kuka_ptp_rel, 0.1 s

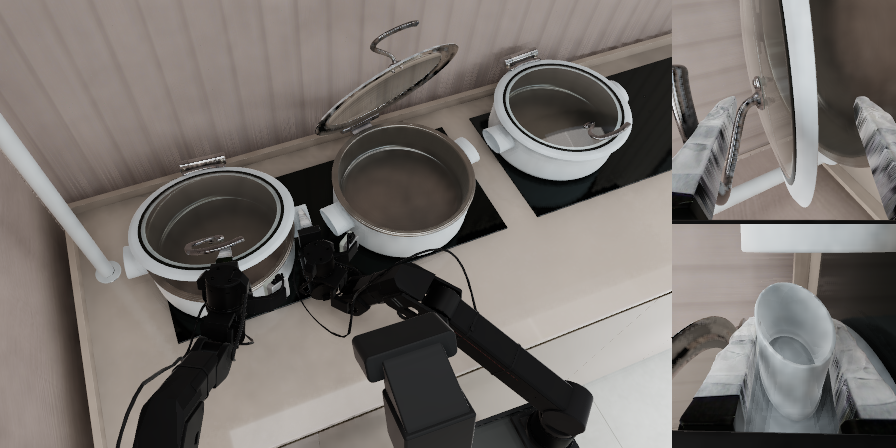R joints 43 151 -101 -49 -47 90, 544 5 78, 99 -6 -14, -14 0 -99, 42. L joints -27 92 -53 -18 15 84, 411 181 210, 88 -16 -45, -45 9 -89, 74. Camera -111 148 1120, 51 -17 -84, -32 -95 0

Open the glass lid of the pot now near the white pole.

R: PTP_REL {A1 -0.01, A2 0.07, A3 0.02, A4 -0.08, A5 0.01, A6 0.00}
R: GRIP(0.0)
L: PTP_REL {A1 0.89, A2 0.84, A3 -2.90, A4 -1.29, A5 -0.70, A6 0.86}
L: GRIP(51.9)
